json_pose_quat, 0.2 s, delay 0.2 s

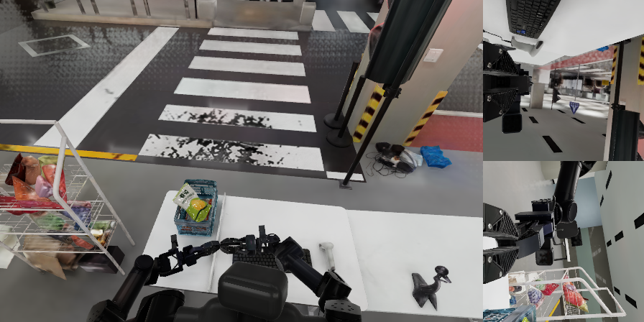R 387 130 237, -10 99 0, 99 10 -12, 9. L 389 162 232, 45 -89 -4, 12 1 99, 15. Camera -101 31 1332, 69 3 -72, 6 -100 2
{"right": {"position": [0.387, 0.130, 0.237], "rotation": [0.554, -0.505, -0.495, -0.439], "gripper": 0.009}, "left": {"position": [0.389, 0.162, 0.232], "rotation": [0.681, 0.693, 0.206, 0.120], "gripper": 0.015}}

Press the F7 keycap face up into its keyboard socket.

{"right": {"position": [0.387, 0.123, 0.236], "rotation": [0.536, -0.521, -0.511, -0.425], "gripper": 0.000}, "left": {"position": [0.388, 0.164, 0.232], "rotation": [0.676, 0.698, 0.203, 0.119], "gripper": 0.030}}
